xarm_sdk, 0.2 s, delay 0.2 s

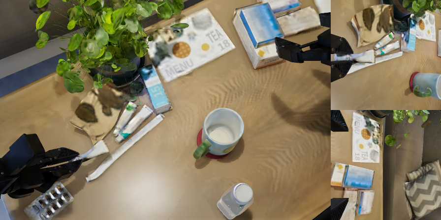R 429 -385 222, 76 2 -64, 3 -100 0, 108. L 443 139 76, 8 -68 -73, -100 -3 -7, 14. Camera 161 68 882, 33 -18 -92, -48 -88 0
right.set_servo_cartesian([429.2, -385.1, 221.7, -179.8, -49.9, 1.3])
right.set_gripper_position(850)
left.set_servo_cartesian([443.0, 138.7, 76.5, -174.2, -42.6, -92.2])
left.set_gripper_position(111)

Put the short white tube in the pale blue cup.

right.set_servo_cartesian([429.1, -385.0, 221.6, -179.6, -49.9, 1.3])
right.set_gripper_position(843)
left.set_servo_cartesian([430.3, 90.7, 115.0, -162.9, -33.8, -112.9])
left.set_gripper_position(67)
